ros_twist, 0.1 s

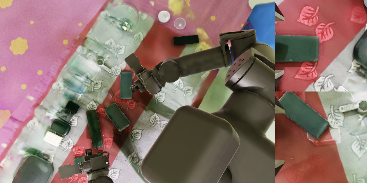R 297 -188 68, 25 -6 -97, -26 -97 0, 81. L 256 236 56, 16 20 -97, 76 -65 0, 85. Camera 155 28 1224, 11 -15 -98, -80 -60 0

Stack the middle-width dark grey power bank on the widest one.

right_twist: {linear: {x: -0.008, y: 0.015, z: 0.000}, angular: {x: 0.00, y: 0.00, z: 0.00}}
right_gripper: {position: 0.082}
left_twist: {linear: {x: 0.000, y: 0.000, z: 0.000}, angular: {x: 0.00, y: 0.00, z: 0.00}}
left_gripper: {position: 0.086}
